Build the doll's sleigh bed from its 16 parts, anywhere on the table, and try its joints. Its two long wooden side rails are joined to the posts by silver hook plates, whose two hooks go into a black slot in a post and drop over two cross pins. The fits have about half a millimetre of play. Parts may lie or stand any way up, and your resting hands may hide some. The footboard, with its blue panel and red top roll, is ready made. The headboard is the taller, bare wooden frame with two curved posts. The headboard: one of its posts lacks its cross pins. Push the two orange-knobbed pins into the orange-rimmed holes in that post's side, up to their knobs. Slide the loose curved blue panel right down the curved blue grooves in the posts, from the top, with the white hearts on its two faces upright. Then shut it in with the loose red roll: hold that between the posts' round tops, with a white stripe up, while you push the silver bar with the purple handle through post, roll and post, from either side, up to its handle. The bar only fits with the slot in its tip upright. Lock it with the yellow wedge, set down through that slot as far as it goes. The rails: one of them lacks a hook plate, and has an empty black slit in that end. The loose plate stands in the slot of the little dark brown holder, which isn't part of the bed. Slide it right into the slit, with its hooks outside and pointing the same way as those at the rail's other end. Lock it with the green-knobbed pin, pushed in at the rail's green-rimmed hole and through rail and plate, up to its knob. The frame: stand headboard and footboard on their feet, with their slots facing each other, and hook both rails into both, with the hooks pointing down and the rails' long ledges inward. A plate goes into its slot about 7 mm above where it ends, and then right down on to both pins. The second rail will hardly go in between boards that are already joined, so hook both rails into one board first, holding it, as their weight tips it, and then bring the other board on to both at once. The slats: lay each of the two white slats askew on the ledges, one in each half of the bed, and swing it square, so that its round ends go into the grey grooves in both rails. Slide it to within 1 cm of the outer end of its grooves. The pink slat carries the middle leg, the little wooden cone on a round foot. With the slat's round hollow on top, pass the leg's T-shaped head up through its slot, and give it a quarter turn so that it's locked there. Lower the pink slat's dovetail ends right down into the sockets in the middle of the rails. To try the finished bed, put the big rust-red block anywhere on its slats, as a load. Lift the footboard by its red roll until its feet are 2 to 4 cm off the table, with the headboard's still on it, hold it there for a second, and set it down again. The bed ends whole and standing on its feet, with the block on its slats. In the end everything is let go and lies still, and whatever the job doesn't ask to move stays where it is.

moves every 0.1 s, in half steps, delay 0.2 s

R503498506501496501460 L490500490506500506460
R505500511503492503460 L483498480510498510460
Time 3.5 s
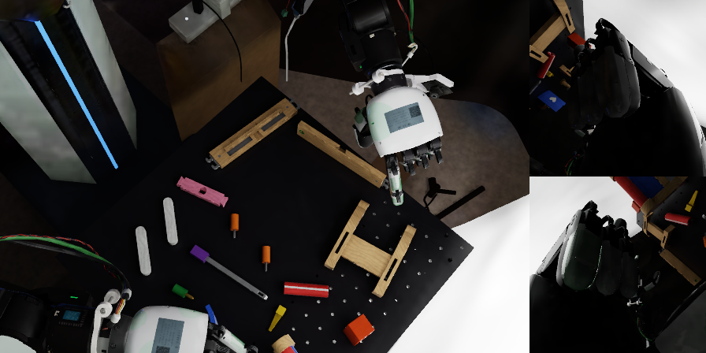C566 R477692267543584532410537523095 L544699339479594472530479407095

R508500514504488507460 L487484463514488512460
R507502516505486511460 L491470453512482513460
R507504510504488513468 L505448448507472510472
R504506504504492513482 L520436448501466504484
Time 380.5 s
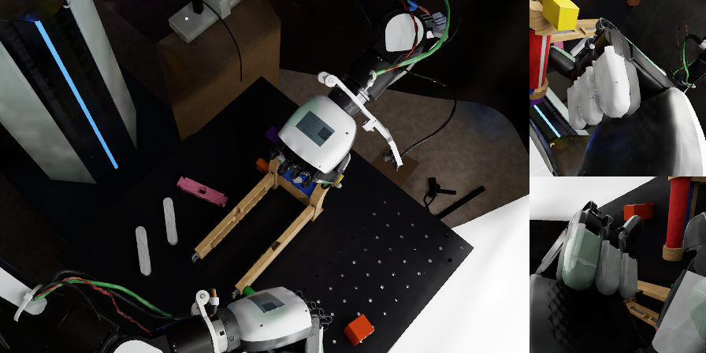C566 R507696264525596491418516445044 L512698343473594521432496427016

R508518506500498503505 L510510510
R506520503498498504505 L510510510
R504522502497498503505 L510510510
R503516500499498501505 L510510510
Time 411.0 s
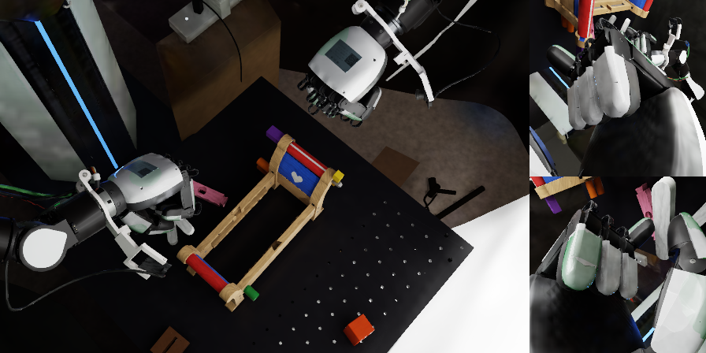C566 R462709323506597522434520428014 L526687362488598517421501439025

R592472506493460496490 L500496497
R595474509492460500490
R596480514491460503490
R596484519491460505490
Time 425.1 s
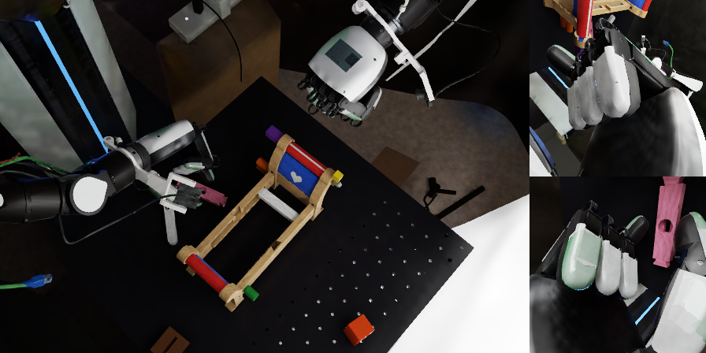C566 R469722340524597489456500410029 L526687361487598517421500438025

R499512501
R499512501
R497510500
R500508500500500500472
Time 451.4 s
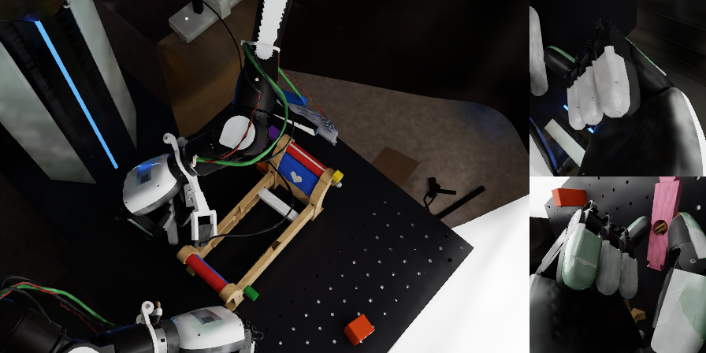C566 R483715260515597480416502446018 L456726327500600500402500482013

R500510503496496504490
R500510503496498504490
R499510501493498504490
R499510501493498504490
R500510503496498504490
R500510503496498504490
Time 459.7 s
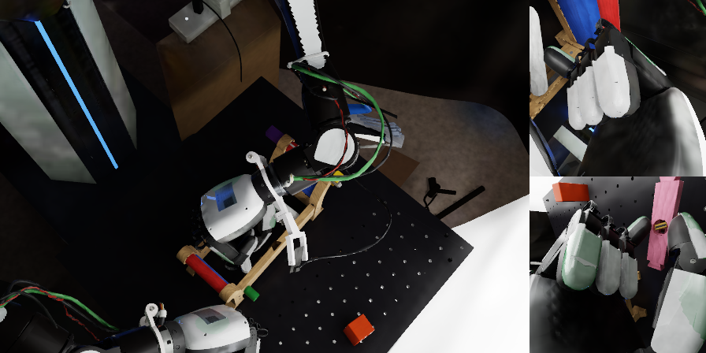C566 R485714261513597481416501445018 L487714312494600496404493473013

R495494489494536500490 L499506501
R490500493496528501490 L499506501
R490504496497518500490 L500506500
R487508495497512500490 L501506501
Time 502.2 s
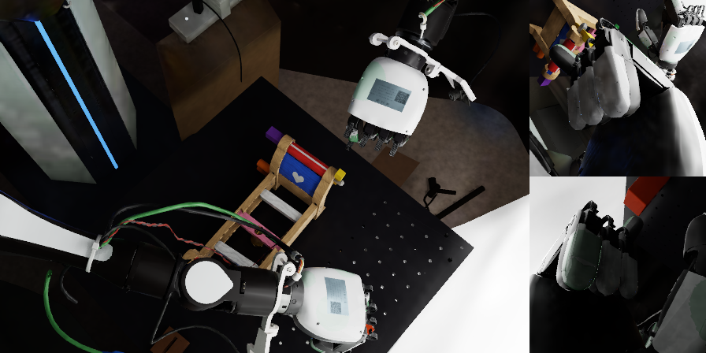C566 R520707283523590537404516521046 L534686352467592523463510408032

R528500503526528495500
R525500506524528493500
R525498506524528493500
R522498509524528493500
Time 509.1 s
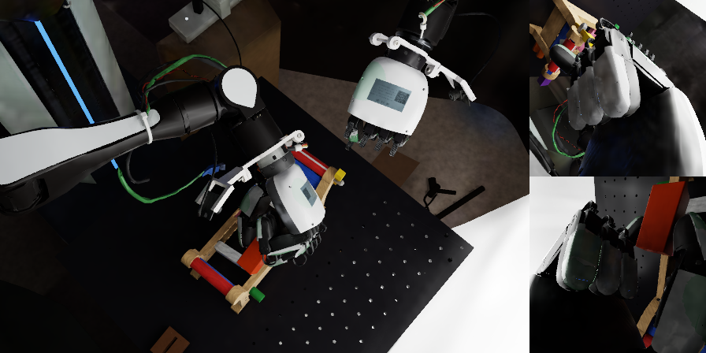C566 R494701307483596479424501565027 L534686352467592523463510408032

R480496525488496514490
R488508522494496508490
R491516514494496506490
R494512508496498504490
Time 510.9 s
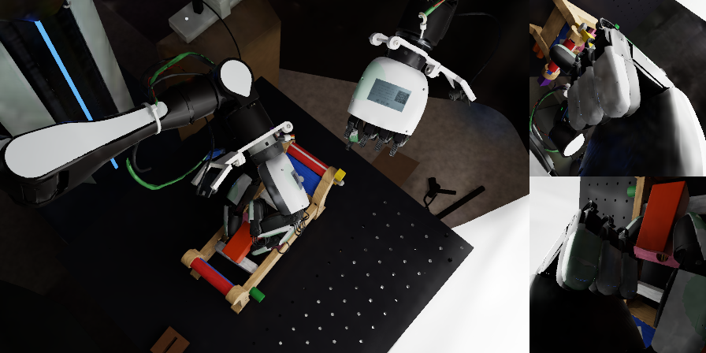C566 R489707312472590468422498562027 L534686352467592523463510408032

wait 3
R501506501
R501510501
R501512501
R501514499
R501514501500500500514
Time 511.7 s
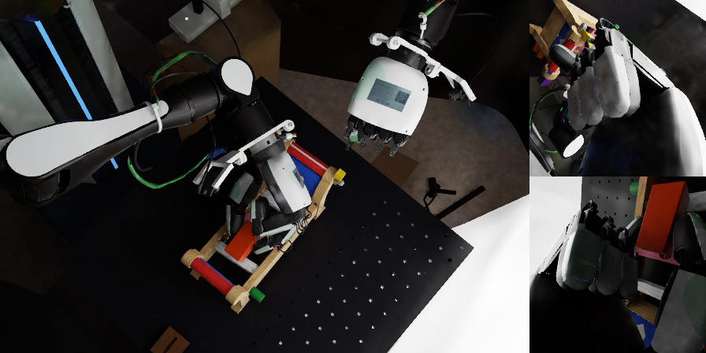C566 R490708313473591468422499562027 L534686352467592523463510408033

R503512503500500500505
R501510504
R501512504
R501514504
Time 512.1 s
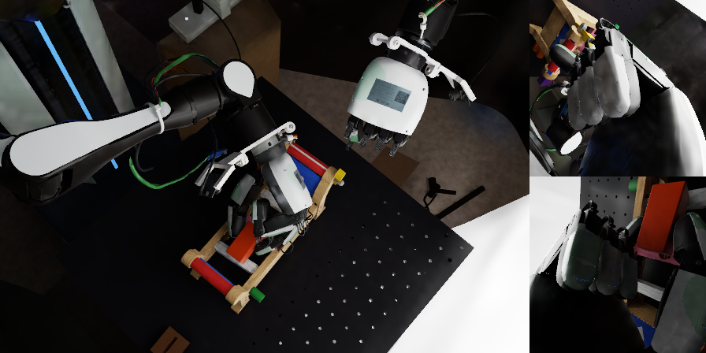C566 R491709313473591467422499562028 L534686352467592523463510408033

R503516506
R500514506
R498512504
R497510503
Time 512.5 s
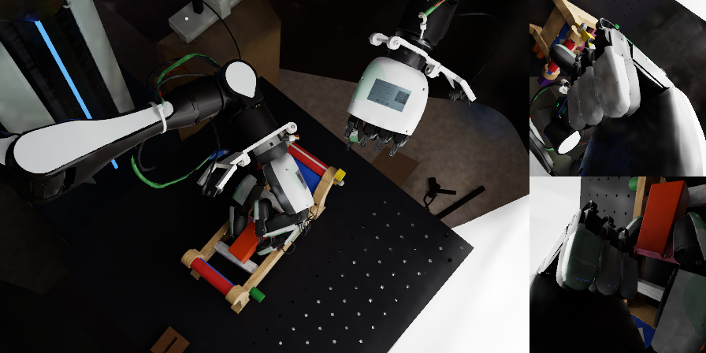C566 R491710313473590467422500562028 L534686352467592523463510408033

R497508503
R497508503
R497506503
R497506503
R497504500
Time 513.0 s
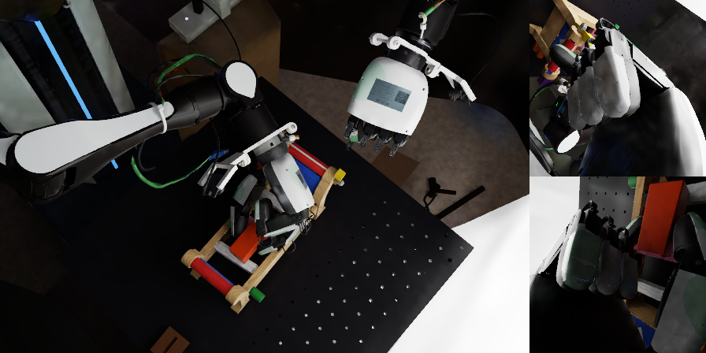C566 R491710313474591467422500562028 L534686352467592523463510408033

hold
hold
hold
hold
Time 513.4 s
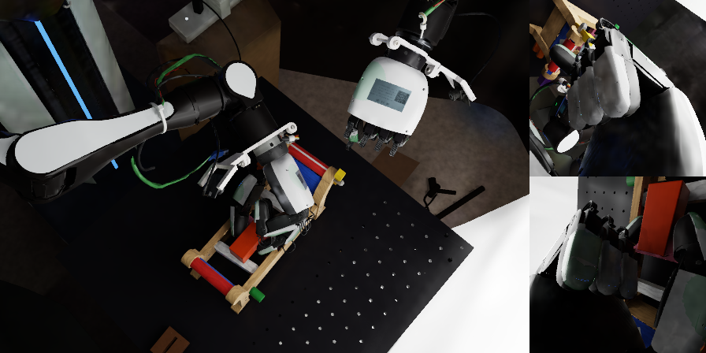C566 R491711313473591467421499562028 L534686352467592523463510408033

R500500500500500500509
R500500500500500500509
R500500500500500500506
R503496497499500499505
R504492499499498499505
R504494499499498499505
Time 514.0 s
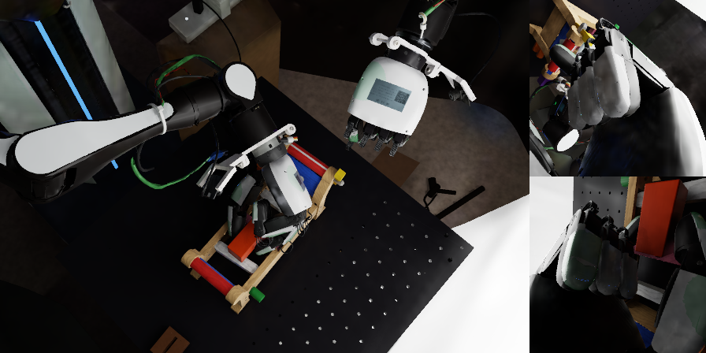C566 R490712314472591469422498562029 L534686352467592523463510408033

R500476497499500499505
R497458494500500500505
R496454490501494499508
R496460484502490496508
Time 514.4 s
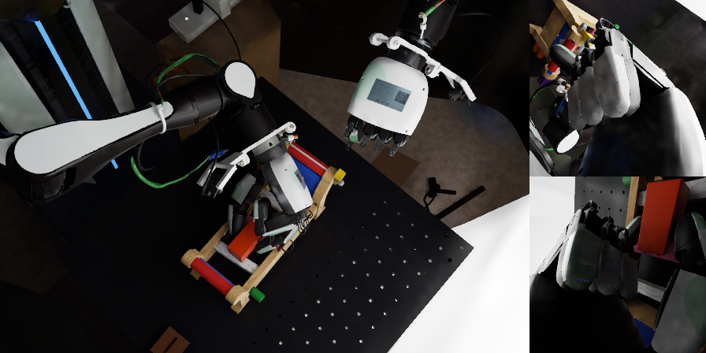C566 R491710314472591468421498562030 L534686352467592523463510408033

R495472480506482494507
R496480476509474495506
R492484472511468495505
R489482469513466493505
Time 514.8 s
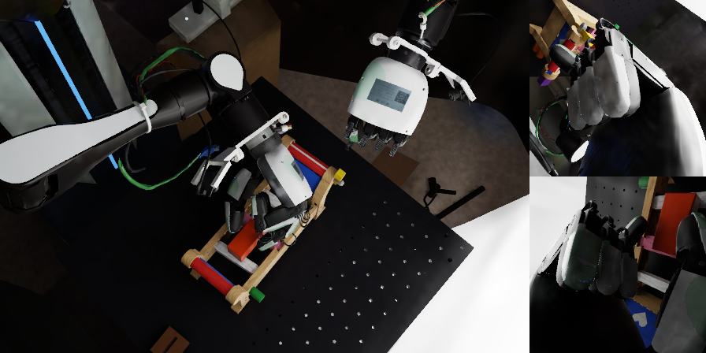C566 R491704313478592468416498554033 L534686352467592523463510408033

R485482467513466490505
R482482464512466492505
R482482464512466492505
R481482466512466492505
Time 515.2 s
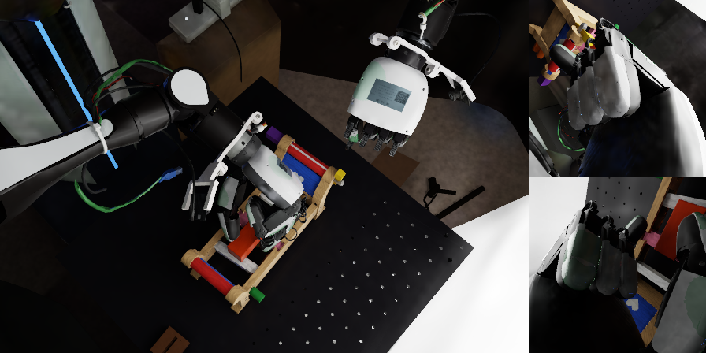C566 R491701310490596473405499531033 L534686352467592523463510408033

R478482466512466492505
R477484464512468492500
R475486465512468492500
R474488467512468492500
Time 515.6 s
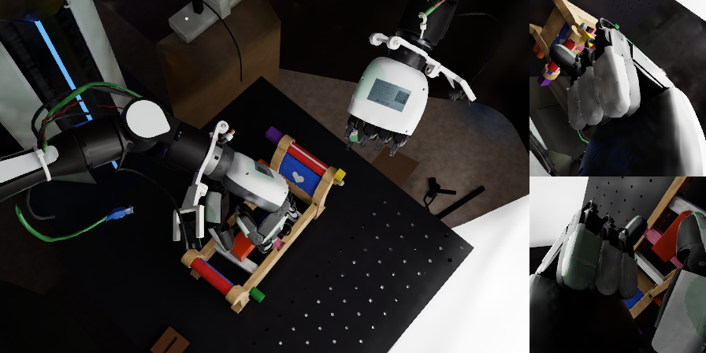C566 R489699307501598480400502505033 L534686352467592523463510408033

R474486464512468492500
R474486461512470492500
R474488461512470489500
R473490460512470489500
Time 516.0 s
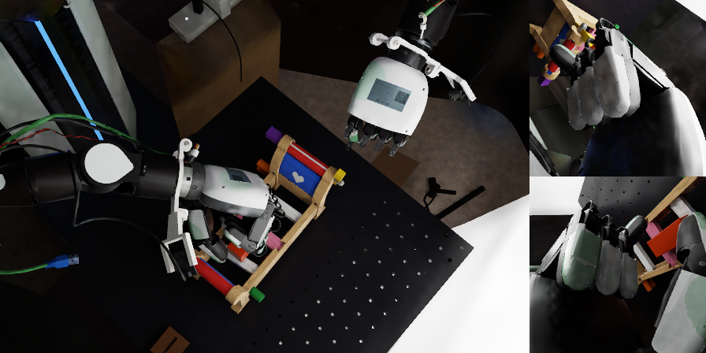C566 R487696305511599490402508480033 L534686352467592523463510408033

R471496461510468490500
R471498464510468490500
R471500467510470488500
R470502468512470486500
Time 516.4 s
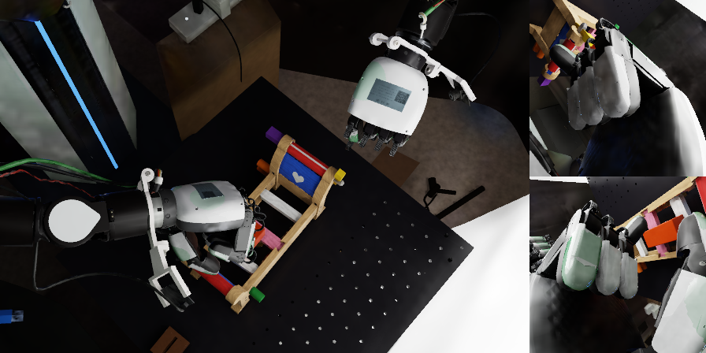C566 R483695301519598502411518459033 L534686352467592523463510408033

R469508474512468486500
R472510477510468485500
R474512481510468485500
R475512485510468485500
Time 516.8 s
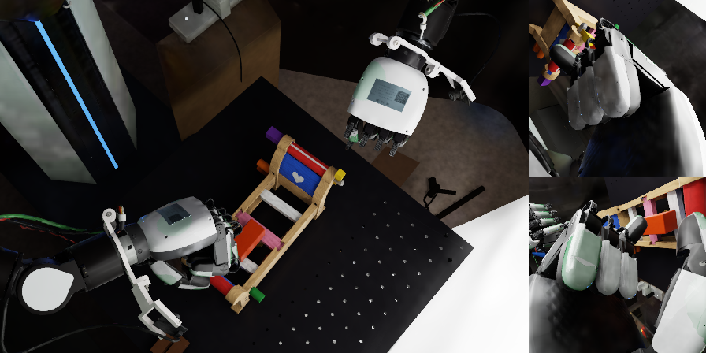C566 R479695297528595514425531442033 L534686352467592523463510408033

R482518492507476487500
R492524497506484492500
R497520503503490497500
R501518507503494500500
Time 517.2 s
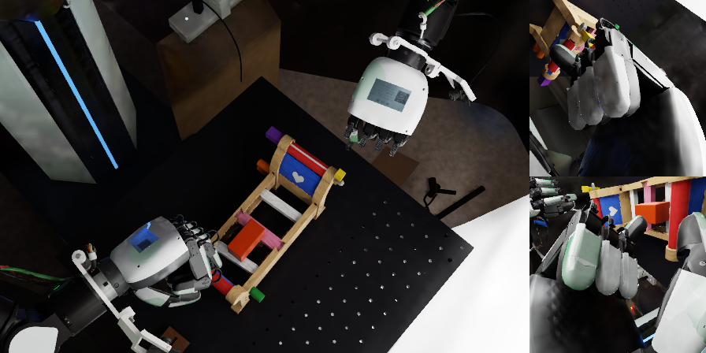C566 R474696294534591525440541431033 L534686352467592523463510408033

R504516507
R506516506
R506516506
R506514506
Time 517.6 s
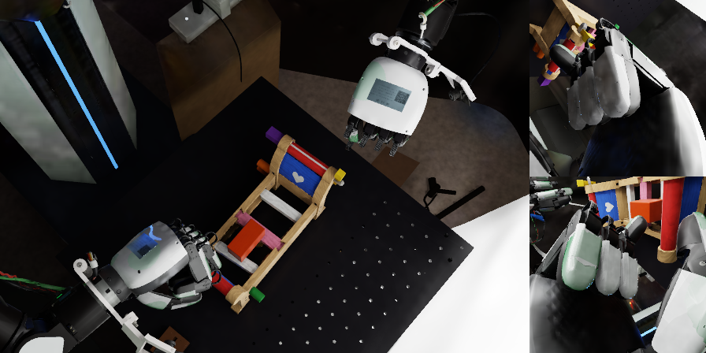C566 R474699295533590527442542430033 L534686352467592523463510408033

R504510504
R503506503
hold
hold
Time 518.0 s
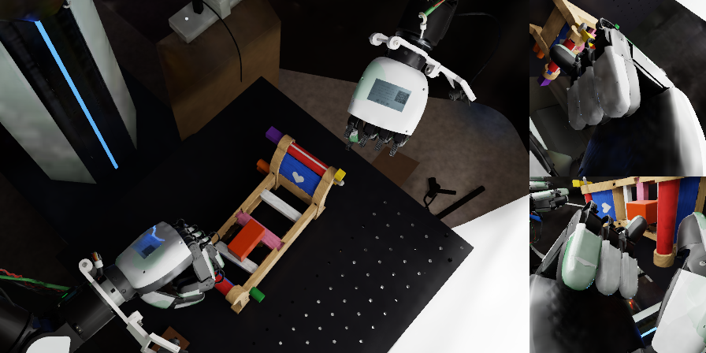C566 R475702296533590527442542430033 L534686352467592523463510408033

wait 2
R503506503
R504512504
R506516506
R506516506
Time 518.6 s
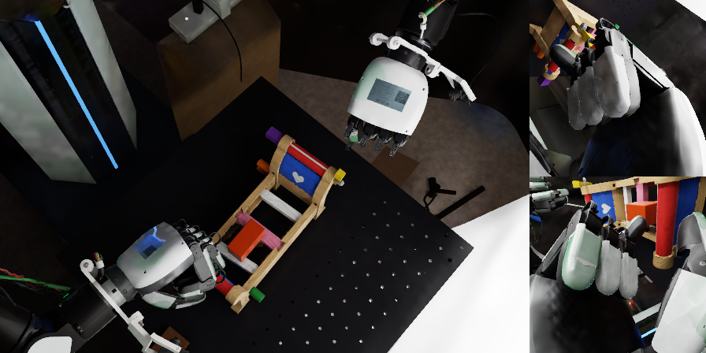C566 R476702296534590527443542430033 L534686352467592523463510408033

R506516506
R506516506
R503512506
R501506504500500500465
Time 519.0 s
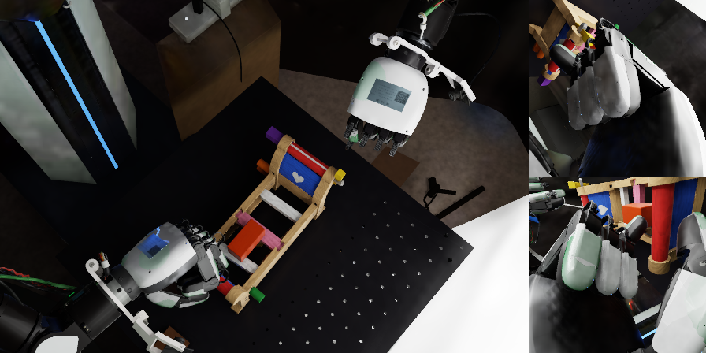C566 R477705297534590527443543430033 L534686352467592523463510408033

R501502501500500500465
R501500501500500500478
R500500500500500500487
R500500500500500500487
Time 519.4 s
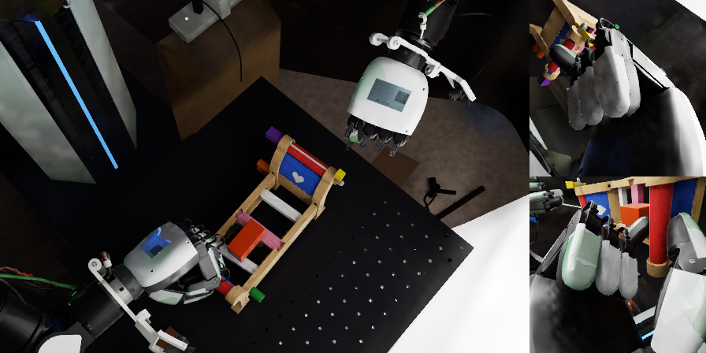C566 R477706297534590527443543430017 L534686352467592523463510408033

R500500500500500500487
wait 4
R503490503497500503490
R504482507494498506490
R505476509491500505490
R507472510490500504490
R507470510491500505490
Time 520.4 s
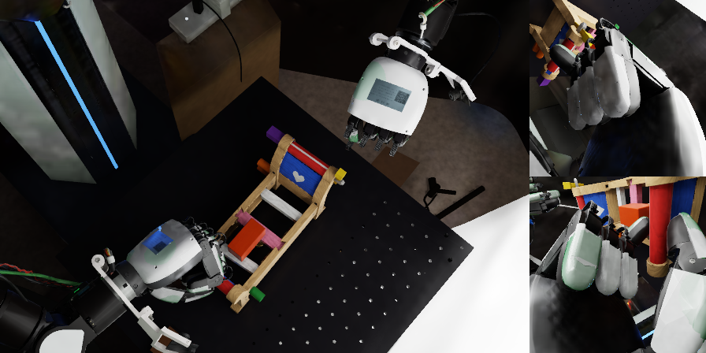C566 R477705298531592525441539429017 L534686352467592523463510408033

R507470510491500505490
R508470509491500503490
R510470510491500503490
R507478507
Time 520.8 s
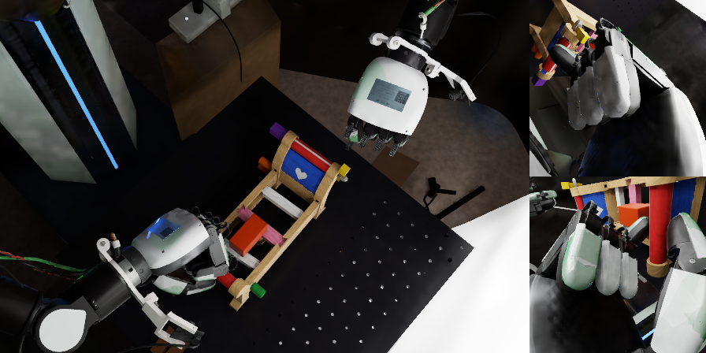C566 R478701299526595519439531427017 L534686352467592523463510408033

R504484504
R501492501
R501492501
R501492501
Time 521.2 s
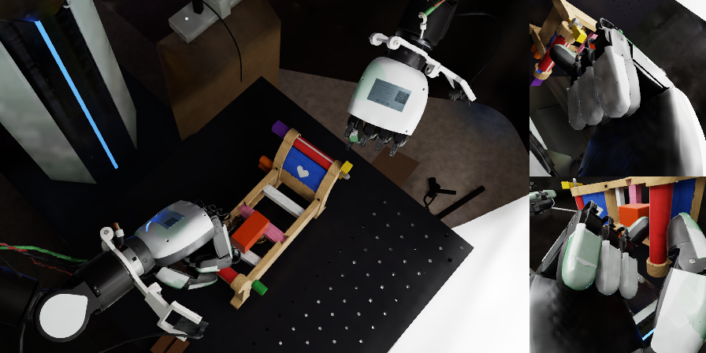C566 R479699300524596516439528426017 L534686352467592523463510408033

R501492501
R501494501
R501496501
hold
hold
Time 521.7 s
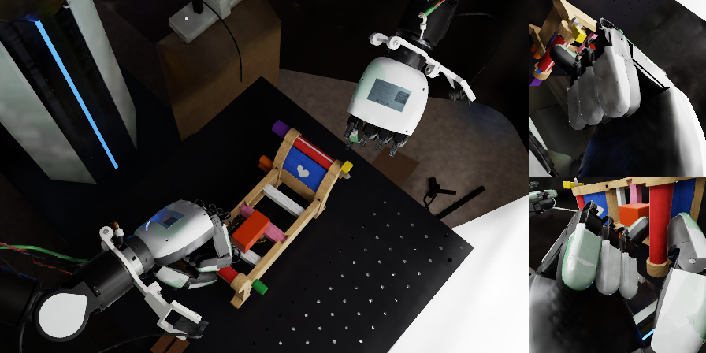C566 R479698300524596516439528426017 L534686352467592523463510408033

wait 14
R497508497503500497490
R494518494507500496490
R492526491510500496490
R492528488509500495490
R493526490507500496490
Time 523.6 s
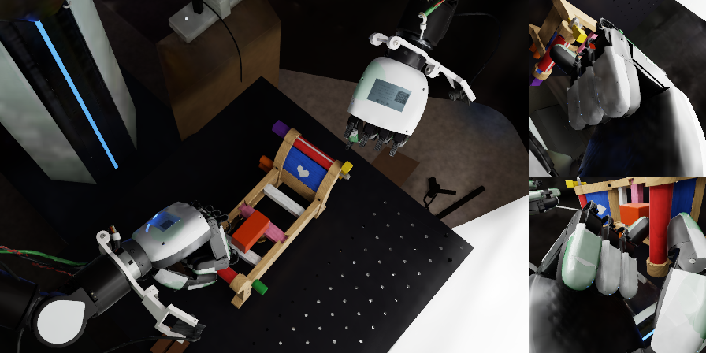C566 R479699300527594519440532427017 L534686352467592523463510408033

R493524493509500497490
R494520494506498497490
R494520494504498499490
R494518494506500497490
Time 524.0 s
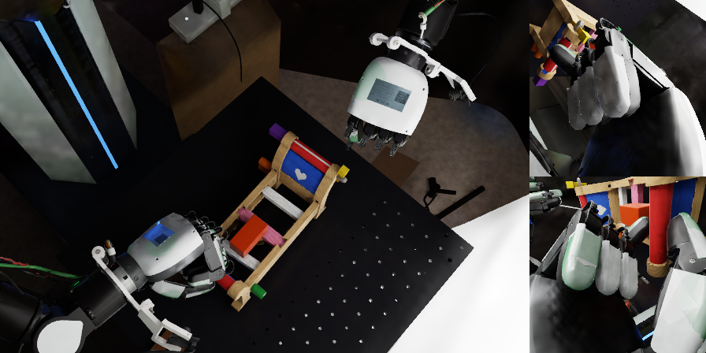C566 R478703298531592524442538428017 L534686352467592523463510408033

R493518496
R494516497504500499490
R497510497
R499508499
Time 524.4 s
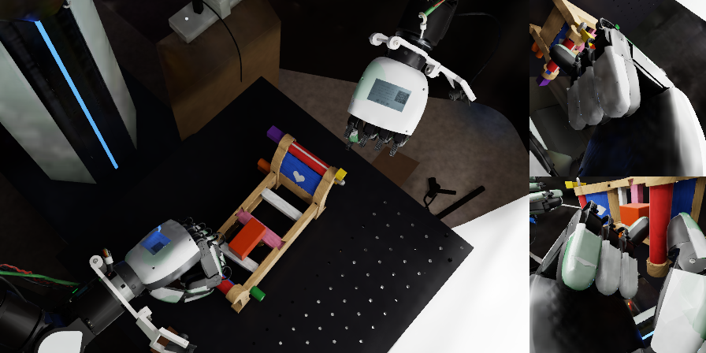C566 R477705298533591527442542430017 L534686352467592523463510408033

R499506499
R499504499
R499504499
R499504499
R499504499
R499504499
R497504500
R497504500
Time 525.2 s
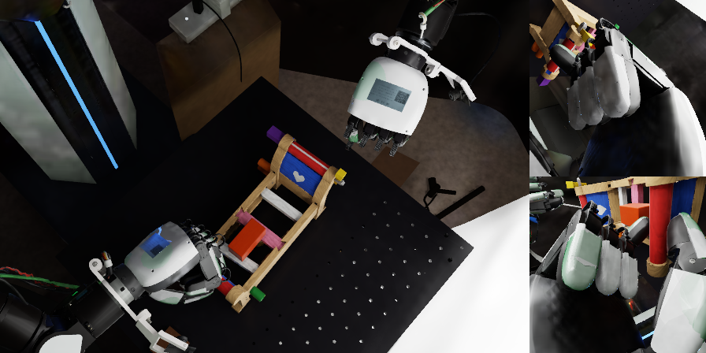C566 R477706297534590528443543430017 L534686352467592523463510408033

R499504499
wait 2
R499502499499500501531
R499502499499500501531
R499502501500500500524
R500502500500500500515
R500500500500500500510
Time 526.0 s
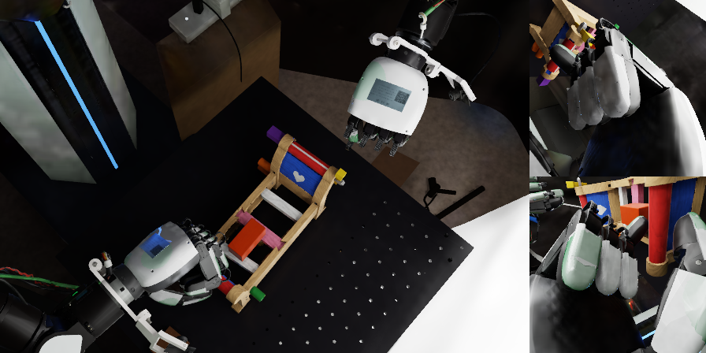C566 R477706297534590528443543430029 L534686352467592523463510408033

R500500500500500500507
R499500501500500500506
R499500501500500500505
R500500500500500500505
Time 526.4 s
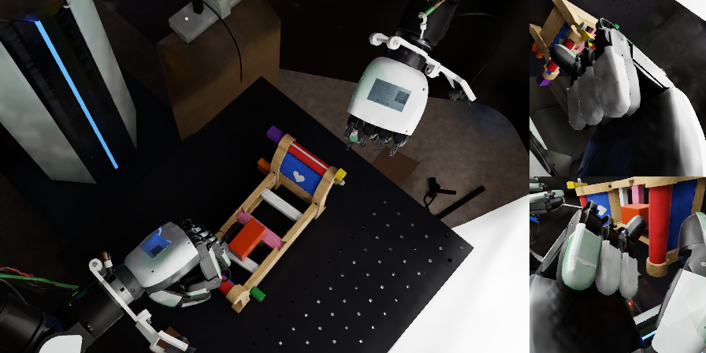C566 R477706297534590528443543430036 L534686352467592523463510408033

R500500500500500500505
R500500500500500500505
R496488498500498500505
R490476496500498500505
R487466493500500500505
R488460487499500499505
R483456483499500499505
R483450480499502499505
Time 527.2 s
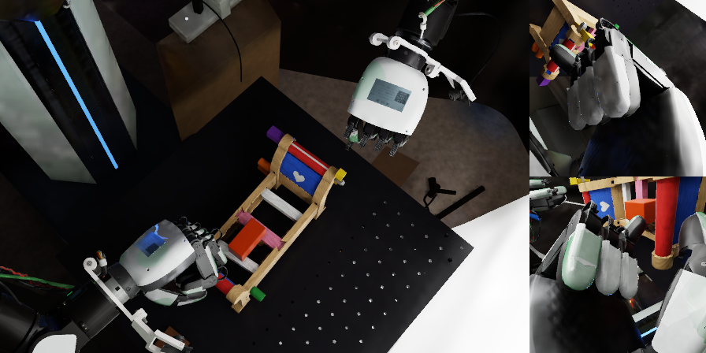C566 R476702297533590528443543430036 L534686352467592523463510408033

R482450481499502499505
R483452480499502499505
R489468486499502499505
R495482491500500497505
